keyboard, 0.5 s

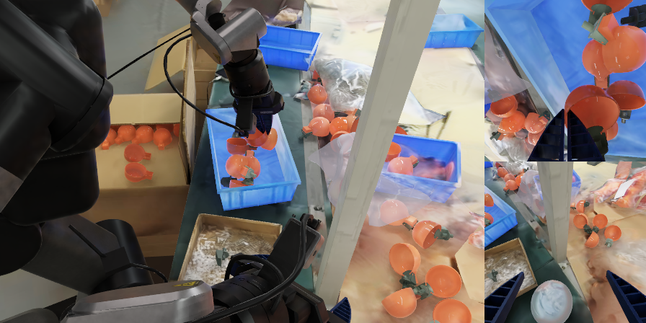R 91 515 318, 51 59 63, 78 0 -62, 102. L 61 646 838, 27 96 11, -94 24 24, 3. Camera 774, 0 67 74, 100 0 0

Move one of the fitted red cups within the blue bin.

L> d33 f7 s81 i1 e8 l6 x3
